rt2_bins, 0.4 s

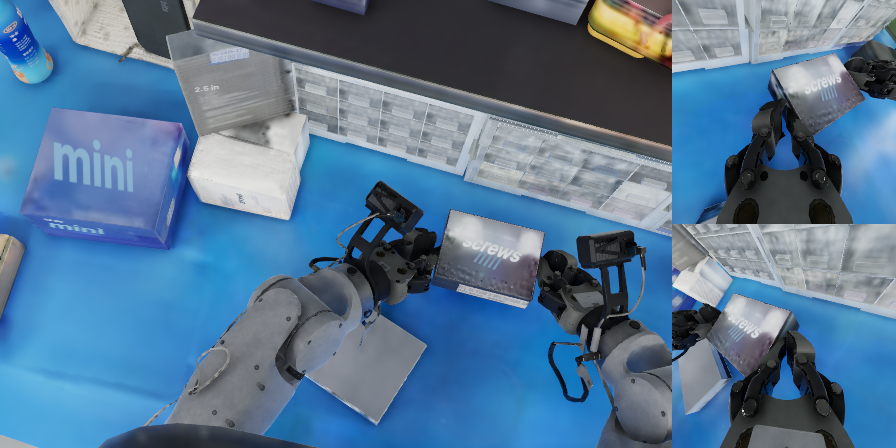R 528 -223 84, 69 56 -46, 46 -83 -32, 0. L 511 -77 82, 67 -59 -45, -49 -81 33, 0. Camera 183 -21 1004, 34 8 -94, 24 -97 0

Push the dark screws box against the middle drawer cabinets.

0 157 104 119 129 128 124 255 160 103 118 127 129 123 255
